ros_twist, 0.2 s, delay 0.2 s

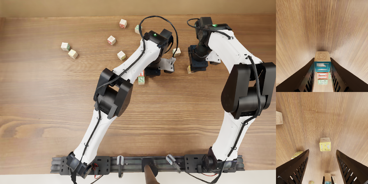R 432 -226 55, 3 0 -100, -100 -1 -3, 67. L 405 -29 30, -1 1 -100, -100 -2 1, 30. Camera 65 30 786, 31 0 -95, -2 -100 -1

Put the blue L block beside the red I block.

right_twist: {linear: {x: -0.004, y: 0.005, z: -0.037}, angular: {x: -0.01, y: 0.08, z: 0.10}}
right_gripper: {position: 0.076}
left_twist: {linear: {x: -0.005, y: -0.001, z: -0.003}, angular: {x: -0.01, y: -0.01, z: 0.00}}
left_gripper: {position: 0.020}
